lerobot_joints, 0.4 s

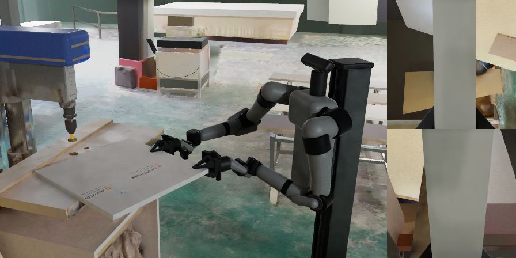R joints -10 47 -14 -104 -46 -18 4, 628 -186 9, 84 54 0, 0 0 100, 18. L joints 11 11 -57 -119 -126 60 -32, 501 2 8, 99 17 -2, -2 0 -100, 18. Torso joints 480. Base. Camera 884 1461 718, -23 -91 -34, -97 25 0
{"right_j1.pos": -9.7, "right_j2.pos": 47.4, "right_j3.pos": -13.7, "right_j4.pos": -103.6, "right_j5.pos": -46.2, "right_j6.pos": -17.8, "right_j7.pos": 4.1, "right_grip.pos": 20, "left_j1.pos": 11.3, "left_j2.pos": 10.8, "left_j3.pos": -57.0, "left_j4.pos": -118.9, "left_j5.pos": -125.6, "left_j6.pos": 59.5, "left_j7.pos": -32.1, "left_grip.pos": 20, "t1.pos": 480.0, "forward.pos": 0.0, "left.pos": 0.0, "turn_left.pos": 0.0}

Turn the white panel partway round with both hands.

{"right_j1.pos": -19.8, "right_j2.pos": 37.7, "right_j3.pos": -12.0, "right_j4.pos": -82.3, "right_j5.pos": -51.2, "right_j6.pos": -35.1, "right_j7.pos": 6.3, "right_grip.pos": 0, "left_j1.pos": 8.0, "left_j2.pos": -1.0, "left_j3.pos": -58.7, "left_j4.pos": -104.1, "left_j5.pos": -131.8, "left_j6.pos": 67.7, "left_j7.pos": -36.5, "left_grip.pos": 0, "t1.pos": 480.0, "forward.pos": 0.0, "left.pos": -0.1, "turn_left.pos": 0.0}
